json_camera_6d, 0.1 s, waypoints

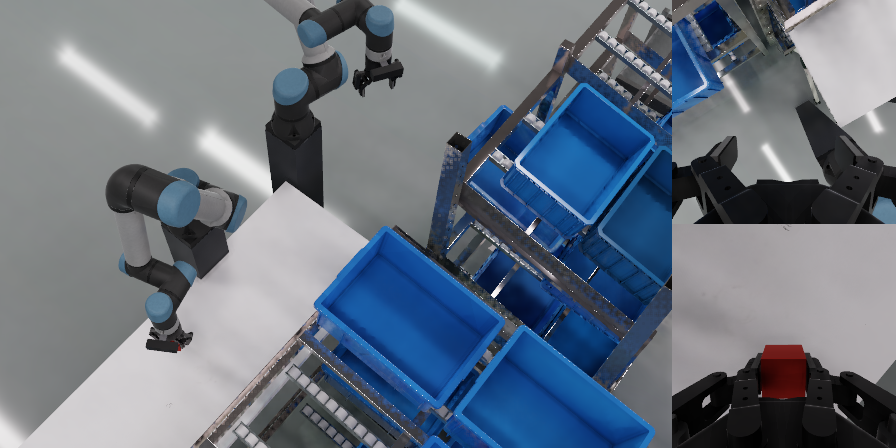R -499 370 2600, 0 49 87, -99 -12 7, 33. L 122 -400 2493, 1 54 84, -94 29 -17, 85. Camera 2572, 0 -50 -87
{"right": {"position": [-0.499, 0.370, 2.600], "rotation": [-0.133, 0.865, -0.483, -0.991, -0.116, 0.066], "gripper": 0.033}, "left": {"position": [0.122, -0.400, 2.493], "rotation": [0.335, 0.794, -0.507, -0.942, 0.288, -0.173], "gripper": 0.085}}

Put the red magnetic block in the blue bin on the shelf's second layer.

{"right": {"position": [-0.427, 0.333, 2.560], "rotation": [-0.181, 0.858, -0.481, -0.983, -0.157, 0.090], "gripper": 0.000}, "left": {"position": [0.134, -0.455, 2.462], "rotation": [0.383, 0.765, -0.517, -0.923, 0.334, -0.190], "gripper": 0.085}}
